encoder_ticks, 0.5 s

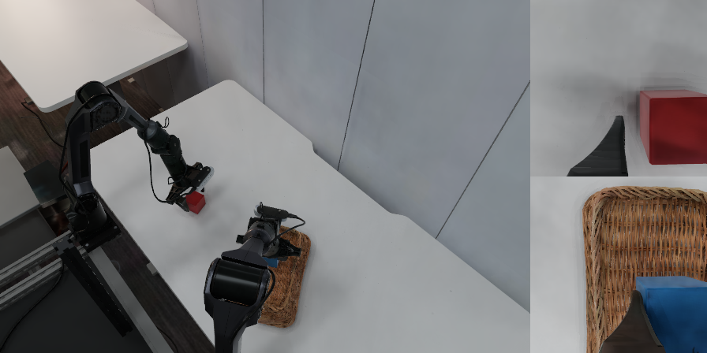R joints 34 99 -52 -8 29 7, 299 -112 112, 25 17 -95, 55 -83 0, 50. L joints -6 109 -40 -40 22 101, 275 219 38, 10 -25 -96, -94 -34 0, 78. Camera -86 -516 1121, 42 47 -78, 74 -67 0
2435,3177,1453,1957,2375,2124,50,1977,3285,1598,1597,2304,3193,78

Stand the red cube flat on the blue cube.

2433,3192,1462,1948,2360,2131,77,1968,3303,1600,1563,2279,3229,65
